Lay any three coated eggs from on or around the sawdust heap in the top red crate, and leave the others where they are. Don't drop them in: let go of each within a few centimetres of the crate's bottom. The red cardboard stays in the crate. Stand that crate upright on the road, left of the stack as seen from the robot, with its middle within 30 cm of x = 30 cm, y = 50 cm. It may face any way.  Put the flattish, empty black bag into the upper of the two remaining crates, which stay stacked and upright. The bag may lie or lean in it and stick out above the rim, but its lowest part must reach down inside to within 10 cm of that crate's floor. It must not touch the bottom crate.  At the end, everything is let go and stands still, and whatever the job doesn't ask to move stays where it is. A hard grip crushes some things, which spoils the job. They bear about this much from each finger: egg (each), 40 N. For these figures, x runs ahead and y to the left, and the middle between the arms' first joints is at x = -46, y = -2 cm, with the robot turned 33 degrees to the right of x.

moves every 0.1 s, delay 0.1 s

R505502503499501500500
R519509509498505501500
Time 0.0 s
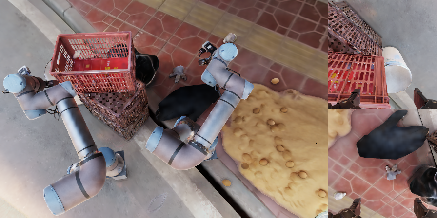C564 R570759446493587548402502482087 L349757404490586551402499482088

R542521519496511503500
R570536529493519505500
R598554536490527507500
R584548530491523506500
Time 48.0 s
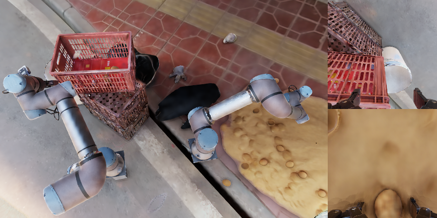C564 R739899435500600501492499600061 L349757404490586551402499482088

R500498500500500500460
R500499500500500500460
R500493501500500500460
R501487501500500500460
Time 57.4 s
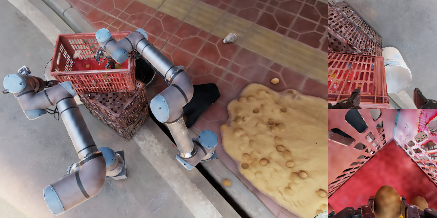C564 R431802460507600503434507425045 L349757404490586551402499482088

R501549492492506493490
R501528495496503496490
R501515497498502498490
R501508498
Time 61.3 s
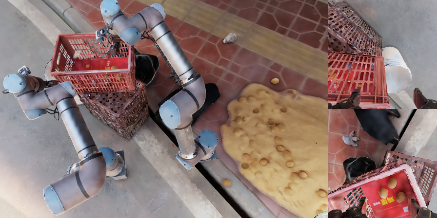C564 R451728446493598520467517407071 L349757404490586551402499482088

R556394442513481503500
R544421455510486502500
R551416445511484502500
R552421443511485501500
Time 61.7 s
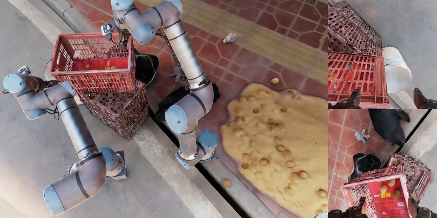C564 R463705435487595528480525405071 L349757404490586551402499482088

R546434449510487501500
R534453461507491500500
R521471476505494500500
R511485487503497500500
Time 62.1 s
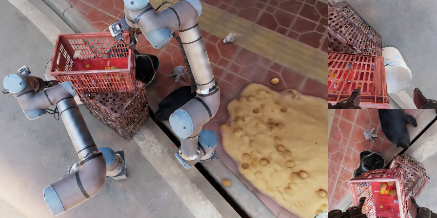C564 R473690424483593533489532406071 L349757404490586551402499482088

R505493494
R503497497
R501499499
hold
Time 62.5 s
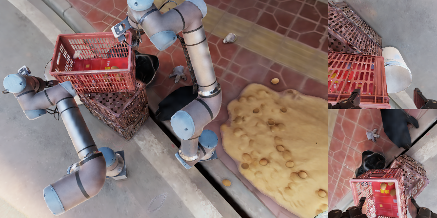C564 R475688422482592534491533406071 L349757404490586551402499482088

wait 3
R500502502499501500500
R499506508498503500500
R498513517496507500500
R498522528494512499500
R498532540492517499500
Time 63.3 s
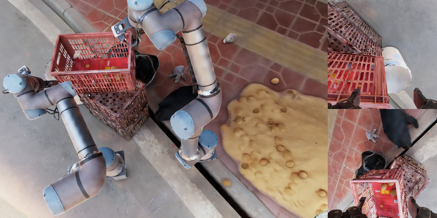C564 R475690425483593533488532406071 L349757404490586551402499482088

R499542552489523499500
R501553564487528498500
R504564574486533498500
R509574582484538497500
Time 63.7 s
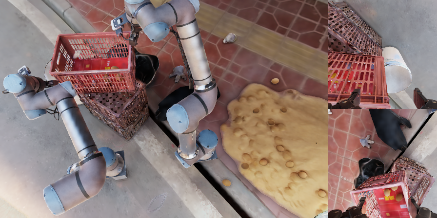C564 R474700438491596527470524408071 L349757404490586551402499482088

R514584589483542496500
R521594594482546495500
R519575573486536496500
R525582575486539495500
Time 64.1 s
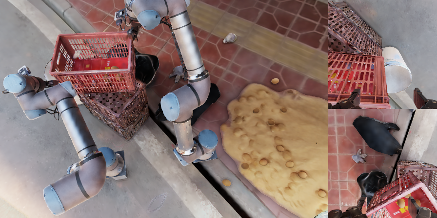C564 R476720459502599515440513421071 L349757404490586551402499482088

R532590577485542493500
R527574561488534494500
R536586567487539492500
R545597570486543491500
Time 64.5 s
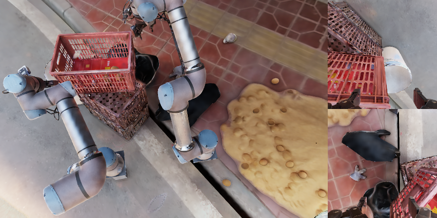C564 R482739476510599503419510442071 L349757404490586551402499482088

R538579556489535492500
R548594559487540490500
R557605560486545488500
R548586547488536490500
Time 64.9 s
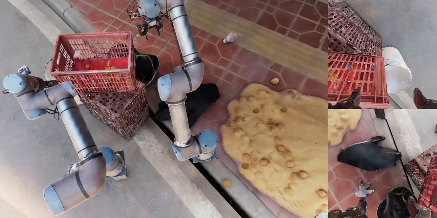C564 R492760491516598489405512470071 L349757404490586551402499482088

R558599548487541487500
R567609545485545485500
R555588535488536488500
R565600533486540485500
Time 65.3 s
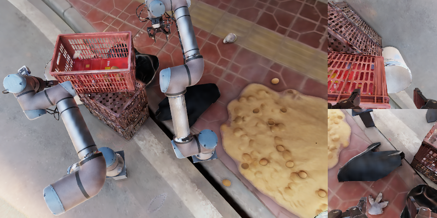C564 R505784504520594472402522503071 L349757404490586551402499482088

R572609529485543482500
R559588522488534485500
R567598518487538483500
R573605513485540481500
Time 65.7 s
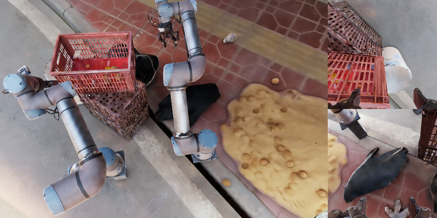C564 R520807511521588456411536530071 L349757404490586551402499482088

R559585508488532484500
R566594503486534482500
R569598497485535480500
R575607491483537477500
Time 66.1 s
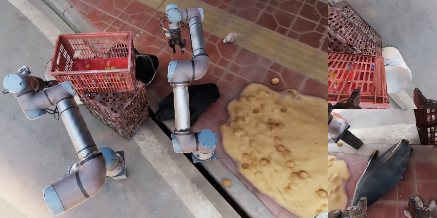C564 R536829514518579442430552549071 L349757404490586551402499482088

R560585491486530482500
R560586486485530481500
R559585481485529480500
R561588477484529479500
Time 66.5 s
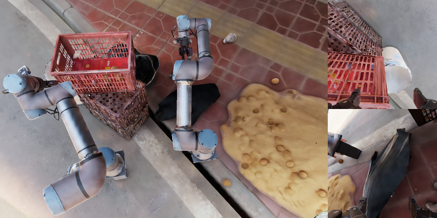C564 R551851512513569429455568558071 L349757404490586551402499482088

R560587473483529478500
R556583470483527479500
R550575469484524481500
R543565471486520483500
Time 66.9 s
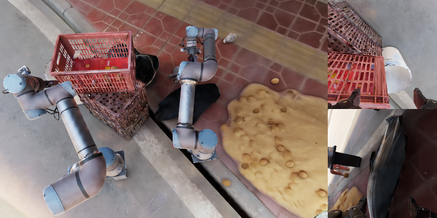C564 R566872507507557418482581556071 L349757404490586551402499482088

R535555474488516486500
R527543477490513488500
R519531483492509492500
R512520488495506495500
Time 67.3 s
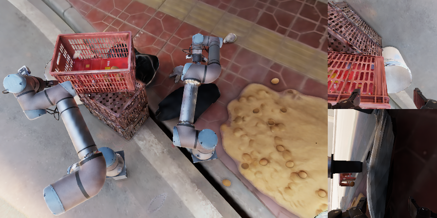C564 R574884501502549413499587549071 L349757404490586551402499482088

R507512493497503497500
R504507496
R502504498
R501503498
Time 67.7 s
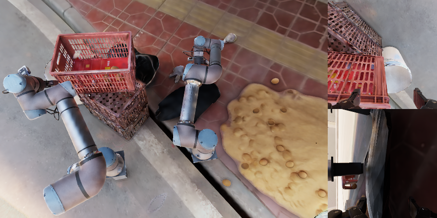C564 R576886500501548412503588548071 L349757404490586551402499482088

R500502499
hold
hold
L501500501
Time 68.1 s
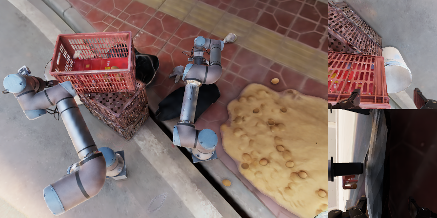C564 R576887500501547412503588547071 L349757404490586551402499482088

L502500502500498498500
L505500505499496497500
L508500508498494494500
L512499512497491492500
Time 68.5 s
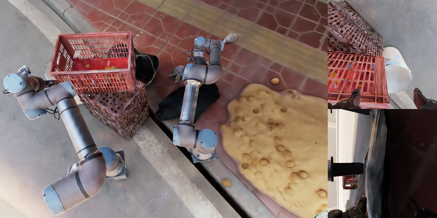C564 R576887500501547412503588547071 L350757405490586550402500480088

L515499515496488490500
L519498518495486488500
L523498520494483486500
L527498522493481485500
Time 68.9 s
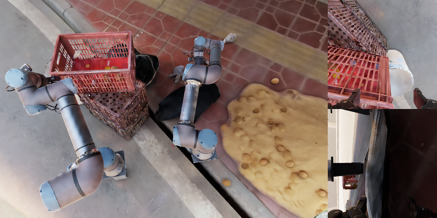C564 R576887500501547412503588547071 L354756409493588547405508470088

L530498523492478484500
L533498524491476483500
L536498525490474483500
L539497525489473484500
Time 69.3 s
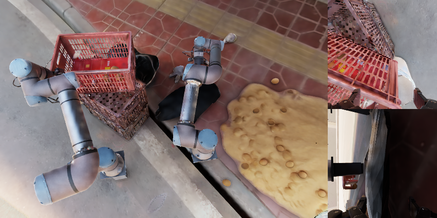C564 R576887500501547412503588547071 L361756415498592540414519453088

L541497524488471485500
L543497523487470486500
L545497522486469487500
L546497521486469488500
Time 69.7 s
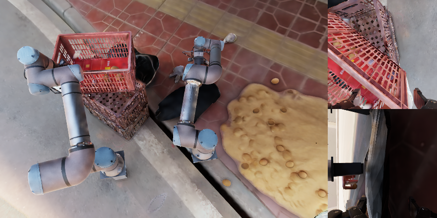C564 R576887500501547412503588547071 L370755421502595531431524432088

L547496519486468490500
L547496517486468491500
L547496515486468493500
L546496514487469495500
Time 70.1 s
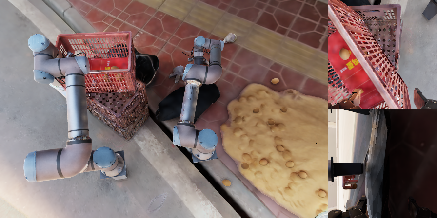C564 R576887500501547412503588547071 L381755426504598521454520414088

L545496512487470496500
L543496510488471498500
L541496508489473499500
L538496506489475500500
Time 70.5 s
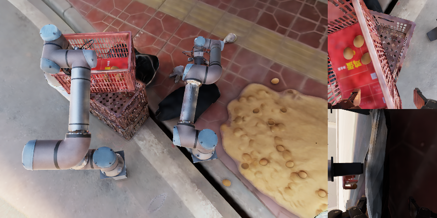C564 R576887500501547412503588547071 L392754429503599511478512403088

L535496505491477501500
L532496504492479501500
L528497503493482502500
L523497502494484502500
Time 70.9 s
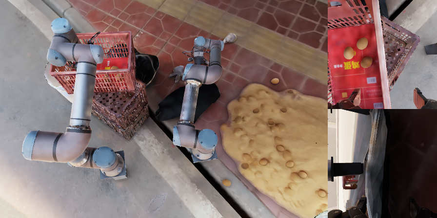C564 R576887500501547412503588547071 L400753431502600504496504400088

L519498502495488502500
L513498501497491501500
L509499501498494501500
L505499500499497500500
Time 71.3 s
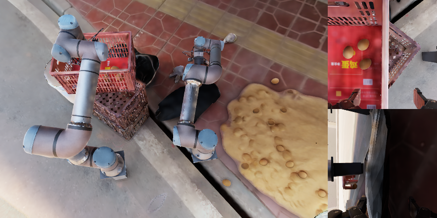C564 R576887500501547412503588547071 L404752431500600500506500400088

L503499500
hold
hold
hold
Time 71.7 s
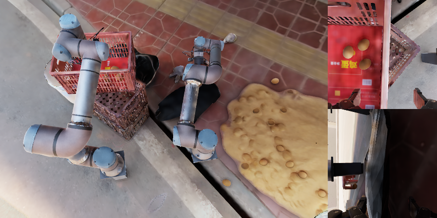C564 R576887500501547412503588547071 L405752431500600500508500400088

L500508501
L499527502
L499552502
L497574500
L496584497
L496576495
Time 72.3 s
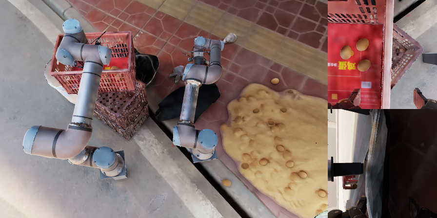C564 R576887500501547412503588547071 L405765432500600500507500400088

L496555495
L497534496
L498518497
L498509498
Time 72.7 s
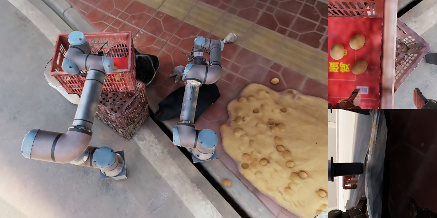C564 R576887500501547412503588547071 L404778431500600500507500400088

L499504499
L499502499
hold
hold
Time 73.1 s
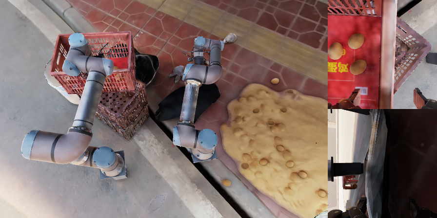C564 R576887500501547412503588547071 L404779431500600500507500400088

L500499500500500500460
L500499500500500500460
L500499500500500500460
hold
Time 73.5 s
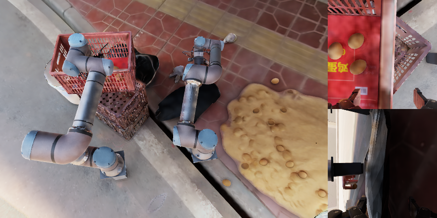C564 R576887500501547412503588547071 L404779431500600500507500400078

L500499500500500500460
L500499500500500500460
L500499500500500500460
L500500500500500500460
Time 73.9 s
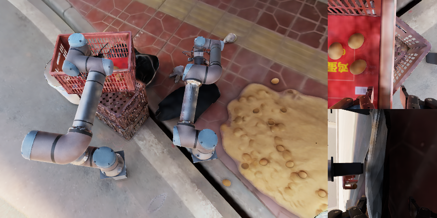C564 R576887500501547412503588547071 L404779431500600500507500400042

L500500500500500500460
L500501500500500500471
L500501500500500500486
L500501500500500500489
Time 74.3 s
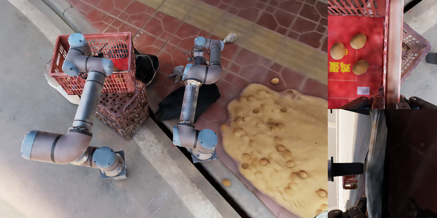C564 R576887500501547412503588547071 L404778431500600500507500400012

L500501500500500500489
L500501500500500500489
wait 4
L500495500
L500489500
L500483500
L500477501
L500474501
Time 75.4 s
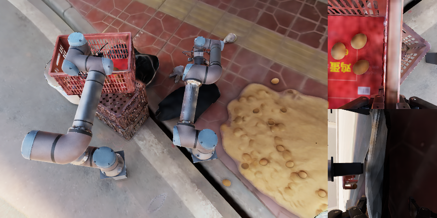C564 R576887500501547412503588547071 L404777430500600499507499400012

L500473501
L500472502
L500472501
L500477502
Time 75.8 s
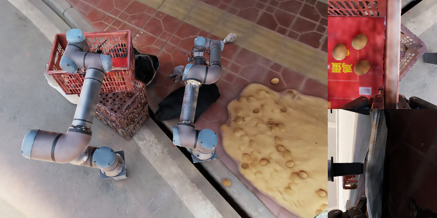C564 R576887500501547412503588547071 L404771430500600499507499400012

L500483501
L500489501
L500493501
L500495501
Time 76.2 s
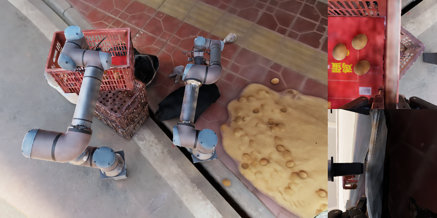C564 R576887500501547412503588547071 L404767430500600499507499400012

L500496502
L501497502
L501498501
hold
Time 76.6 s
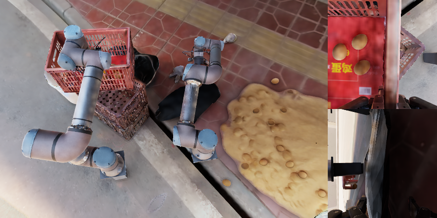C564 R576887500501547412503588547071 L404767431500600500507500400012

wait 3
L496500500
L482500497500498500490
L462501493500496500490
L437501486500494500490
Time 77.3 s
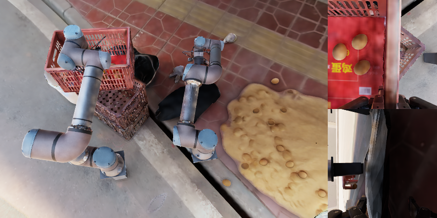C564 R576887500501547412503588547071 L402766430500600500508500400012

L414502477500491500490
L393503465500489500490
L377504451500487500490
L402503457500490500490
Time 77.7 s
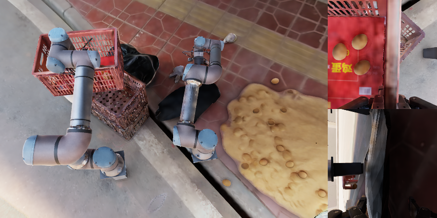C564 R576887500501547412503588547071 L381767424500600500516500401012

L396503444500489500490
L393503430500488500490
L415503441500490500490
L408503425500489500490
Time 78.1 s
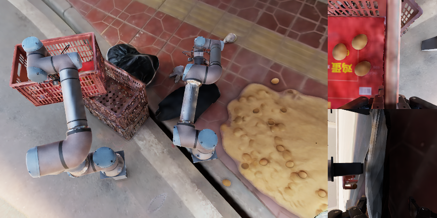C564 R576887500501547412503588547071 L356767409500600500525500403012

L407503411500488499490
L427503425500490499490
L426503412500489499490
L431503403500489499490
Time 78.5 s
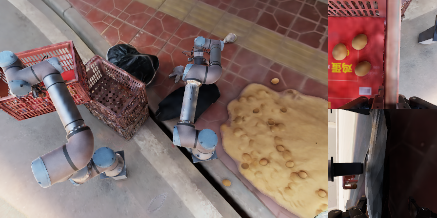C564 R576887500501547412503588547071 L337768390500600501533500406012

L433503392500488500490
L450503413500490500490
L458503413500491500490
L466503420500492500490
